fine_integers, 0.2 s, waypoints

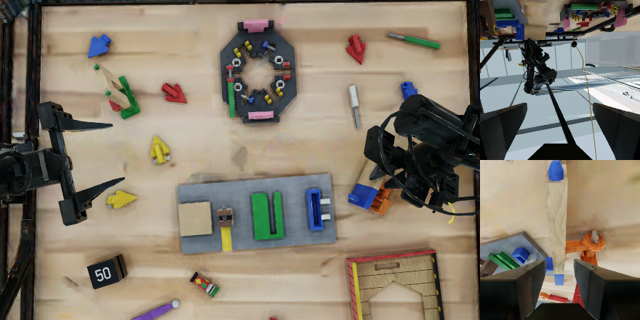R 10 -232 60, -31 47 -83, -45 -84 -31, 30. L 51 218 184, 22 -97 -8, 98 21 7, 80. Camera 3 -4 870, 5 3 -100, 0 -100 -3
999,-23206,6011,-26060,5363,5855,3030,5077,21777,18362,11367,13210,-9651,7980

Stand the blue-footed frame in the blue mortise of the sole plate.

891,-22948,5565,-26071,5401,5853,2986,5078,21778,18360,11367,13211,-9650,7980
